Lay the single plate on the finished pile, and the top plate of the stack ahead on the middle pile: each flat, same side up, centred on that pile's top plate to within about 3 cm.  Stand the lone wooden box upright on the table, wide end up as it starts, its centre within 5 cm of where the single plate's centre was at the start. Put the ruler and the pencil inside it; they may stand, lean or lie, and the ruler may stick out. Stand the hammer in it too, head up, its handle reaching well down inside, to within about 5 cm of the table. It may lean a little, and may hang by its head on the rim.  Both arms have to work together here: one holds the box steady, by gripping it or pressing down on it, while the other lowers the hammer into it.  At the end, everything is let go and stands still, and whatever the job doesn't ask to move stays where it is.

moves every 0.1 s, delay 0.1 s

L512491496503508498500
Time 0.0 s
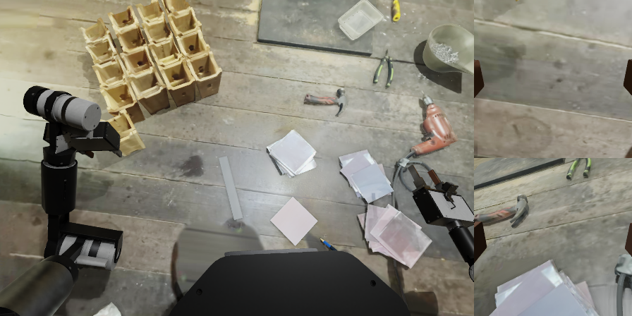C573 R642690302496536593594532492074e651670148 L406692312498600497600502504074e402669248

L523483491505515496500
L515490494503509497500
L504498499
hold
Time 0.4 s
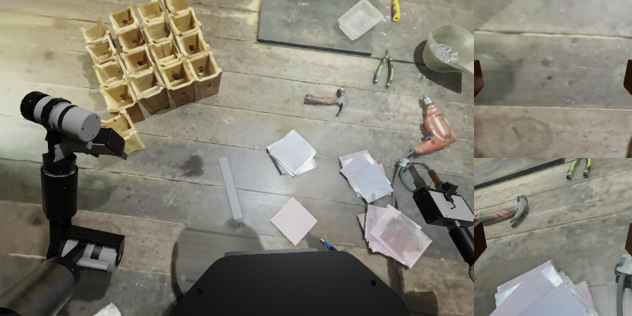C573 R642690302496536593594532492074e651670148 L412688310502600501600498491074e403669247

hold
L503501501501502500500e499501499
L511506504502509498500e498502497
L523511507504517495500e496504493
L535516507505523492500e494505490
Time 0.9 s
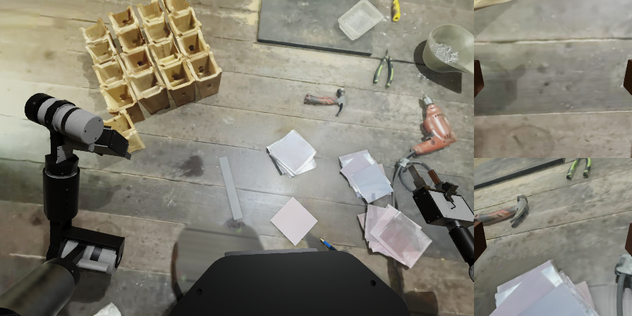C573 R642690302496536593594532492074e651670148 L418690312506600505597495477074e402670246

L547519504506528490500e493507487
L558521499508532488500e493508485
L567521491509535486500e492509482
L574519482510536483500e491508481
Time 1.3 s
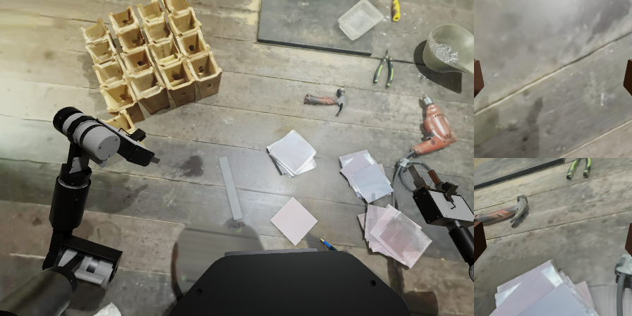C573 R642690302496536593594532492074e651670148 L439697313525596509578486438074e400673241

L578515473510536481500e490508481
L578511464510534480500e491507481
L575506457510530478500e491507480
L569501453509526478500e491507480
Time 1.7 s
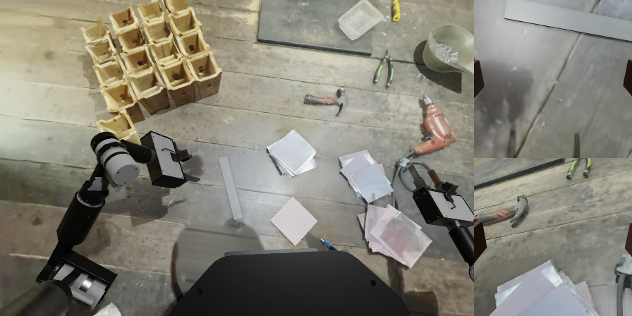C573 R642690302496536593594532492074e651670148 L478703300560580503524485404074e396676231

L562496452508522478500e493506482
L553492454507518479500e493505483
L542491459505514482500e494504486
L532491466504510486500e495503488
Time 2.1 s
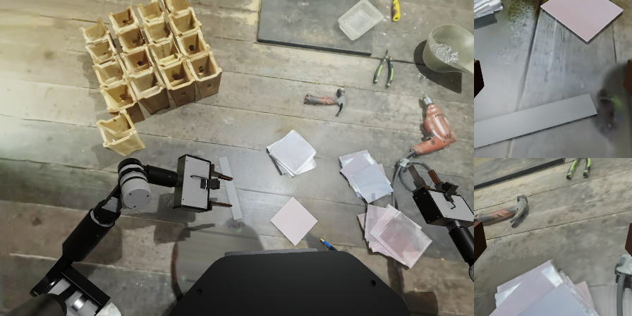C573 R642690302496536593594532492074e651670148 L501700284579561492495494400074e393678225

L522492475503506490500e496502491
L512495486502503494500e497501494
L504499495e499501497
hold
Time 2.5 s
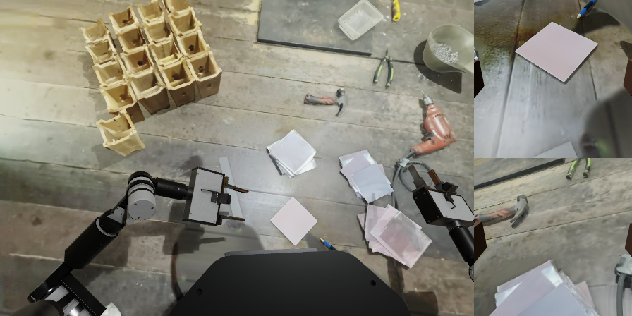C573 R642690302496536593594532492074e651670148 L509697275586550488486500401074e392679221

hold
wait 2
R499502500e499501501
R497506501497500499500e496503504
R495512502494500499500e493506509
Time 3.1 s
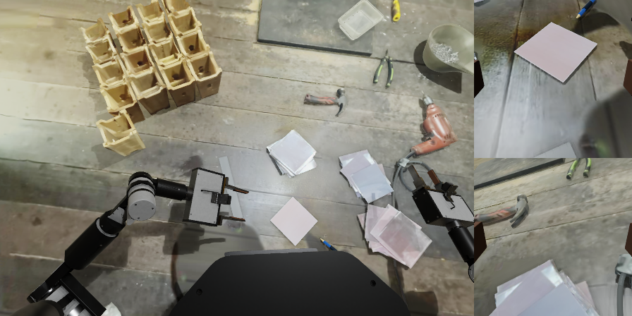C573 R641691302496537593595531491074e650670148 L509697275586550488486500401074e392679221

R493516503493501499500e489508512
R493521502490502498500e486510515
R495524502488503497500e483511519
R498525501487504497500e480512522
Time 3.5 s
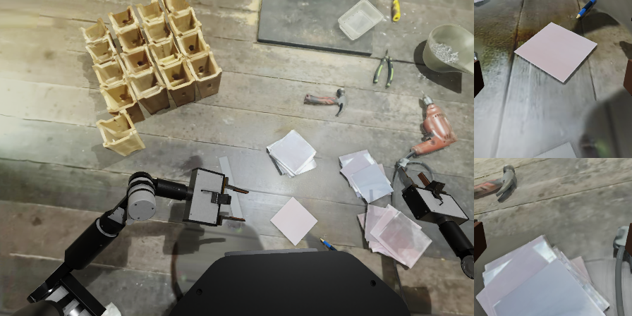C573 R639701302501552585595525484074e644674155 L509697275586550488486500401074e392679221

R502525498486507497500e478512525
R507523495485510497500e477512527
R510519492484512497500e476511530
R513514489484515497500e476510532
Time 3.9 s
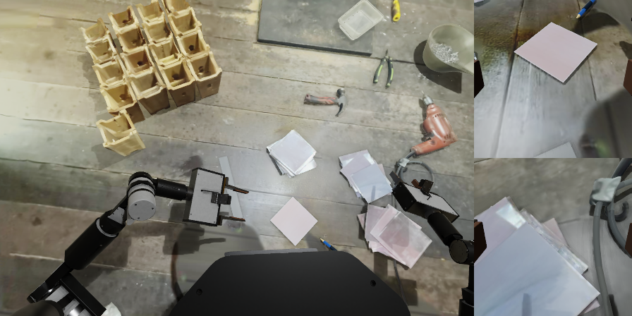C573 R642712299515571569593513465074e634679165 L509697275586550488486500401074e392679221

R516508485485518497500e475508532
R516503481486520497500e475506531
R514498478488521497500e476504530
R512493475489521497500e477502528
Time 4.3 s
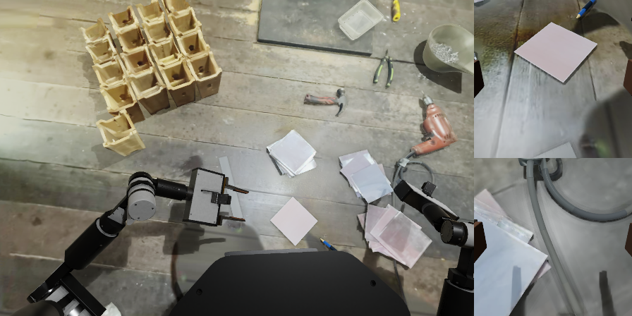C573 R650715290537582543578498438074e623682178 L509697275586550488486500401074e392679221

R509489473490522498500e479501527
R505487474492521499500e481500526
R501486476494519499500e483499522
R499487478495518499500e485498519
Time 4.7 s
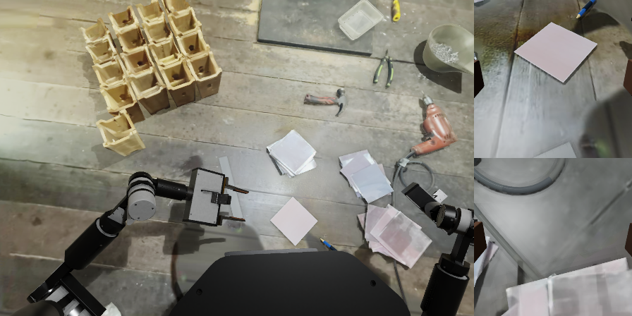C573 R653710278549585518554486417074e615682188 L509697275586550488486500401074e392679221

R498489482496515500500e487498516
R497491487497510500500e491498511
R498494493499505500500e495499506
R499498498e499500502
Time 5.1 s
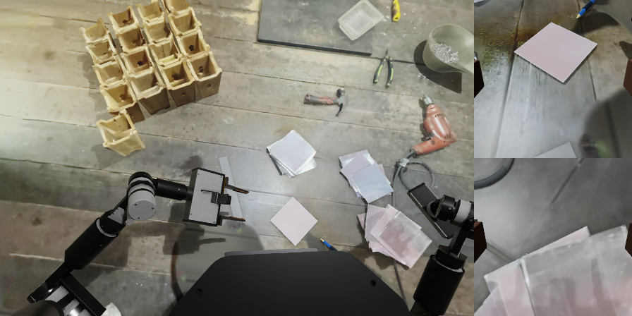C573 R652706272552585506541482410074e610681193 L509697275586550488486500401074e392679221

hold
hold
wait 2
R495501504e500500502
R480504516503498503500e503501504
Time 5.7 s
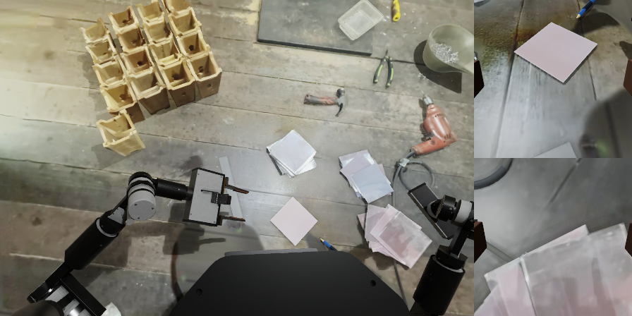C573 R652706272552585506540482410074e610681193 L509697275586550488486500401074e392679221

R461508529507494507500e506503506
R443511536509492510500e509504508
R428514536509491513500e512505511
R417516530507490515500e514505514
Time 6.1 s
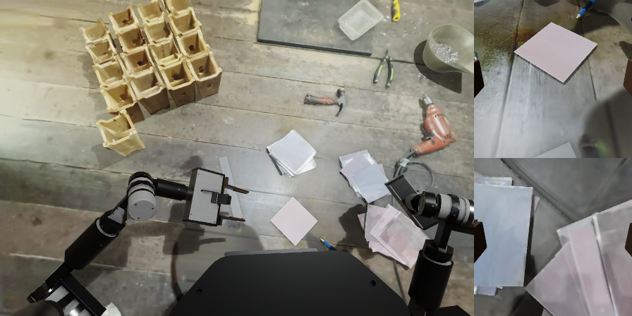C573 R631711284539590519549497413074e613683197 L509697275586550488486500401074e392679221

R410518518504491516500e515505516
R410521505501491515500e517505517
R416524491497492514500e518504517
R426525478494494513500e517504516
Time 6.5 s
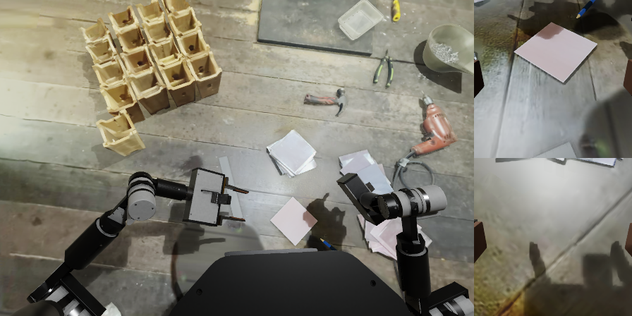C573 R587721286510597524559514421074e620685204 L509697275586550488486500401074e392679221

R439525470492495510500e517503515
R454525466491497507500e515502514
R468522468491498504500e513501511
R480516474493499502500e510501509
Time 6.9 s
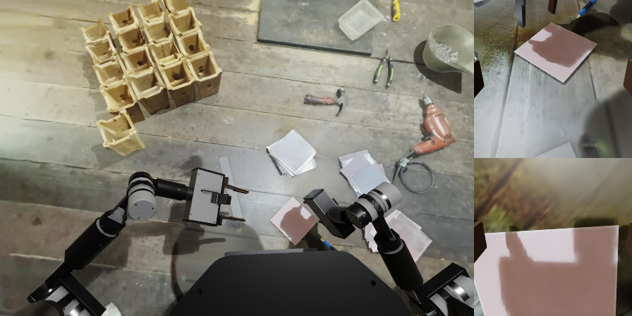C573 R568730273498599513561511422074e626686209 L509697275586550488486500401074e392679221

R490509485496500501500e506501505
R498504495e503500501
hold
hold
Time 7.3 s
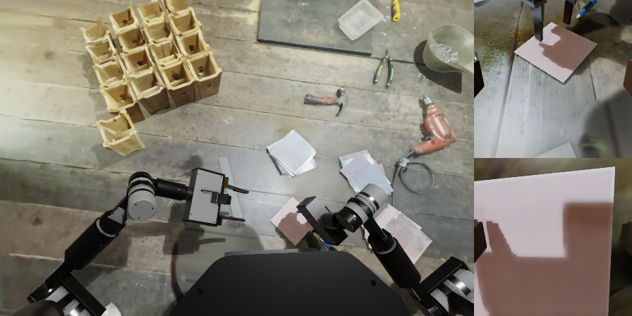C573 R564734268497600507561508421074e628686211 L509697275586550488486500401074e393679222

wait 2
L502502500e502500501
L506507502500502500500e506500505
L511513504500504501500e512500511
L517518506500505502500e518499516
L522522506500507502500e523498520
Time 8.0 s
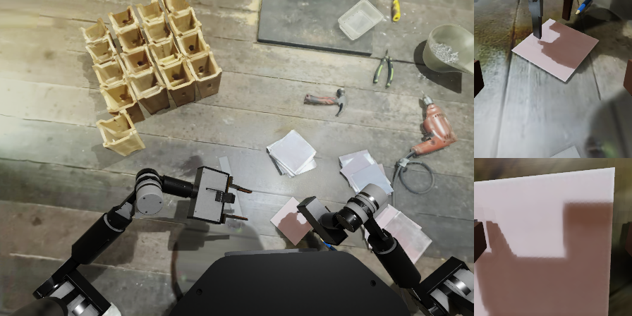C573 R564734268497600507561508421074e628686211 L514703276584552484481500402074e398679226

L526524506500508501500e527496524
L529526506501509502500e531494527
L530527505501511503500e535491529
L531526503501512502500e538488531
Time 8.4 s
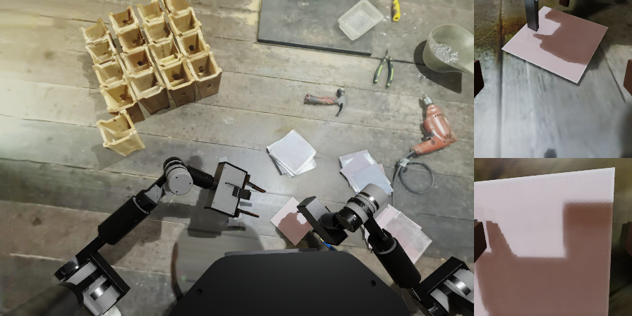C573 R564734268497600507561508421074e628686211 L526715279579554472467500406074e410676237

L530525502501512502500e539485531
L528523501501513503500e540482531
L526520500502513503500e540479530
L523517499502512502500e538477527
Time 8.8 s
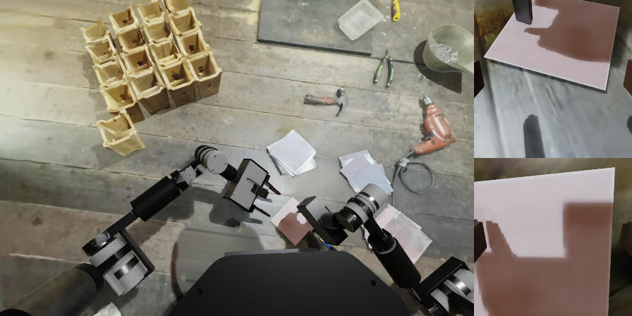C573 R564734268497600507561508421074e628686211 L538725279570558459449500414074e426669251

L518514499502512502500e537476525
L514511499502511503500e536475522
L511509500502510503500e533475519
L508506500502509502500e529476516
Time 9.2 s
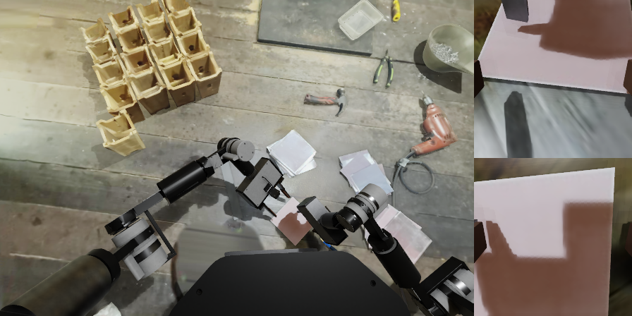C573 R564734268497600507561508421074e628686211 L544731279560562449435500424074e441659260

L506504500502507502500e524479513
L503503501501505502500e519483509
L501501501501504501500e515487506
L501500501e508492504
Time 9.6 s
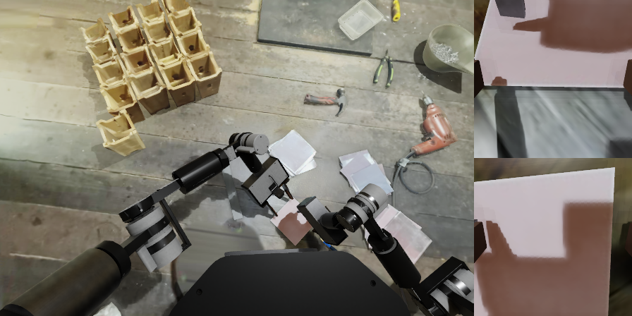C573 R564734268497600507561508421074e628686211 L545732279554564445429500430074e449652265

Le504496502
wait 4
R500501500
R500502500
R500502500
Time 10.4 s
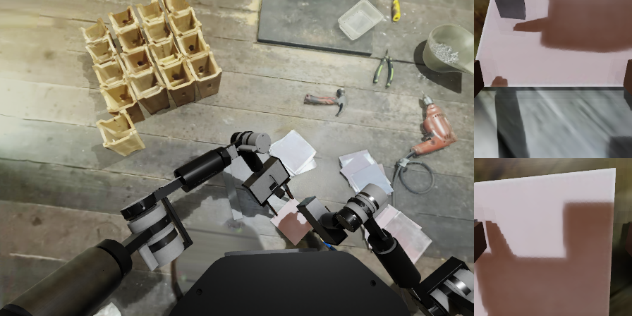C573 R564734268497600507561508421074e628686211 L545732279554564445429500430074e450651266

R500502500
hold
R500501500
R500502500
hold
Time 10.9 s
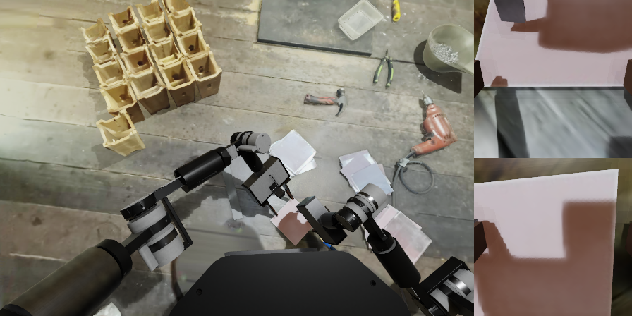C573 R564735268497600507561508421074e628686211 L545732279554564445429500430074e450651266

R500501500
R500502500
hold
R500501500
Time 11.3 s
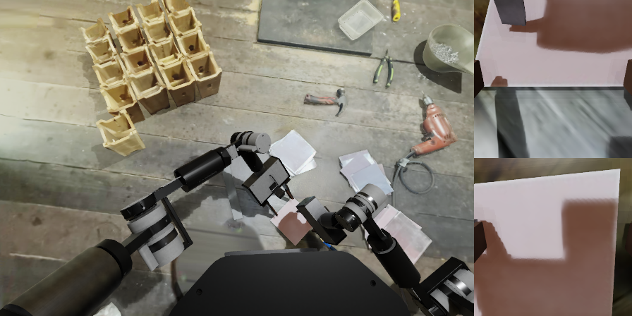C573 R564735268497600507561508421074e628686211 L545732279554564445429500430074e450651266

R500501500
R500502500
R500502500
R500502500
hold
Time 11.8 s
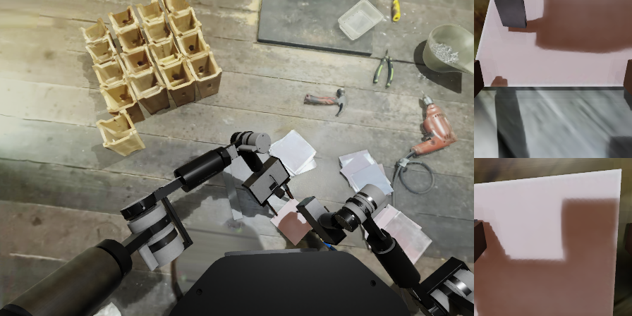C573 R564736268497600507561508421074e628686211 L545732279554564445429500430074e450651266

R500501500
R500501500
R500502500
hold
R500500500
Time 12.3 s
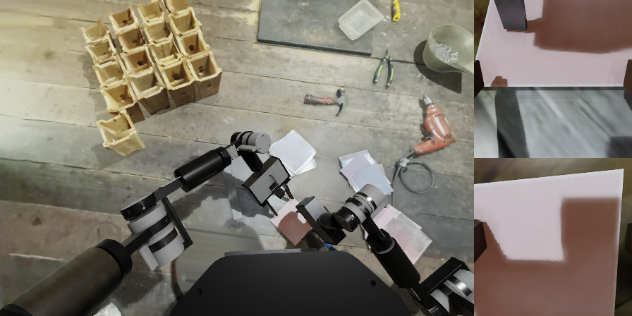C573 R564736268497600507561508421074e628686211 L545732279554564445429500430074e450651266

hold
R500499500
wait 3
L500501500
L500502500
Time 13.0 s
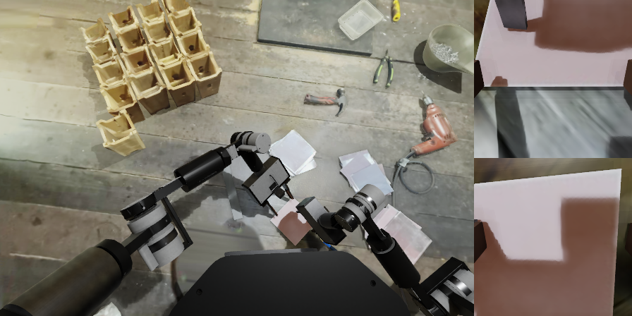C573 R564736268497600507561507421074e628686211 L545732279554564445428500430074e450651266

L500502500
L500502500
L500503500
L500503500e507501495
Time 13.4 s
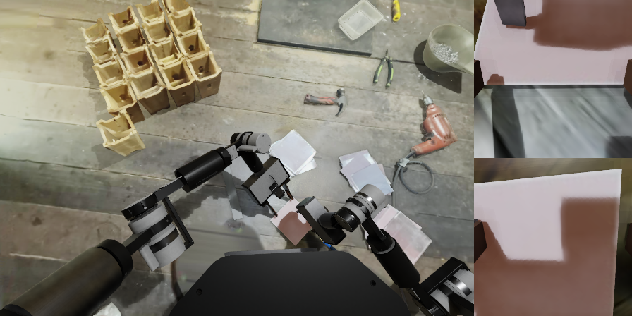C573 R564736268497600507561508421074e628686211 L545733279554564445428500430074e451651266

Le506502495
L501501499
L501502499
L500502500
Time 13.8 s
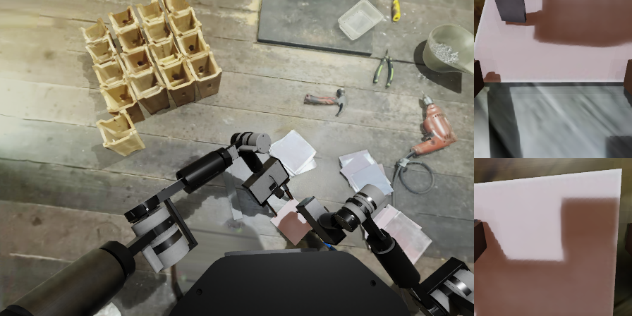C573 R564736268497600507561508421074e628686211 L546734279554564445429500430074e452651265

hold
L500501500
hold
L500501500
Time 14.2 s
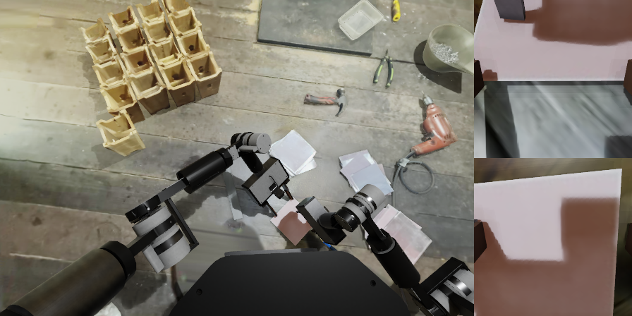C573 R564736268497600507561508421074e628686211 L546734279554564445429500430074e453651265

L500502500
hold
L500500500
hold
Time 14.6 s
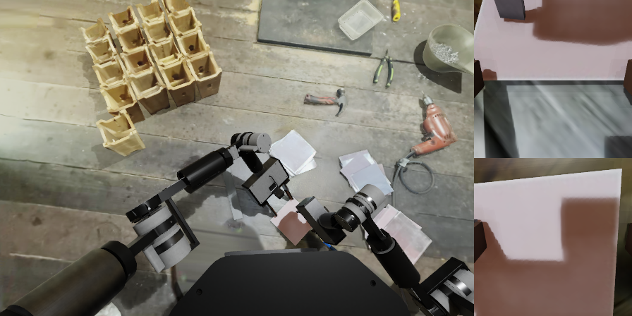C573 R564736268497600507561508421074e628686211 L546734279554564445428500430074e453651265

hold
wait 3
R500500501500500500495
R499501502500500500495
R499501501500500500495
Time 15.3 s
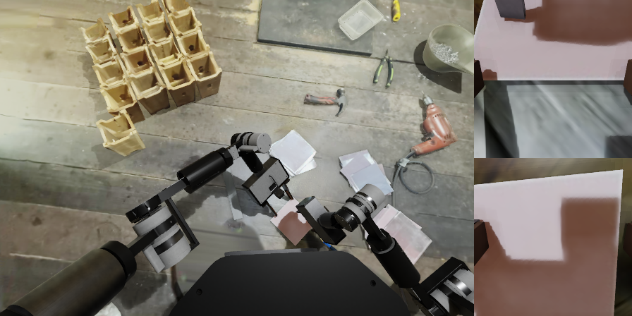C573 R564736268497600507561508421071e628686211 L546734279554564445428500430074e453651265

R499500501500500500495
R499500501500500500495
R498500502500500500495
R499500501500500500495
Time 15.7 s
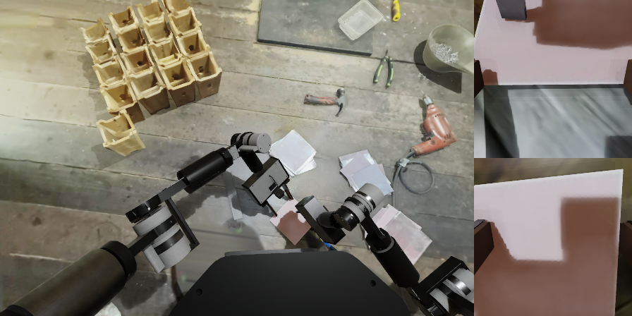C573 R563736269497600507561508421065e628686211 L546734279554564445428500430074e453651265

R500500500500500500495
R500500500500500500495
R500500500500500500495
R500500500500500500495
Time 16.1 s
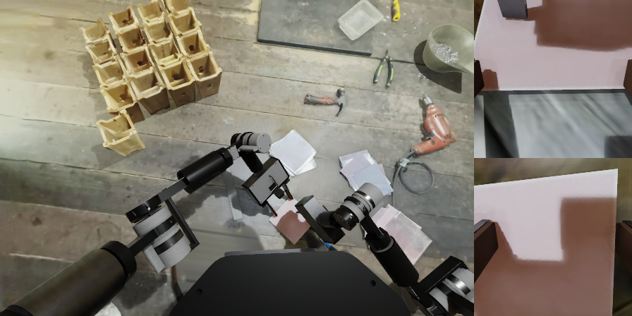C573 R563736268497600507561507421061e628686212 L546735279554564445429500430074e453651265

R500500501500500500495
R500500501500500500508
hold
hold
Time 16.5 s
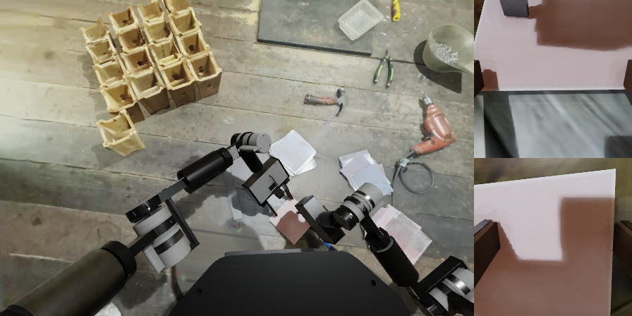C573 R564736268497600507561507421060e629686211 L546735279554564445429500430074e453651265

R499494501501500505500
R499488501502499511500
R500488501502499515500
R500489501501498517500
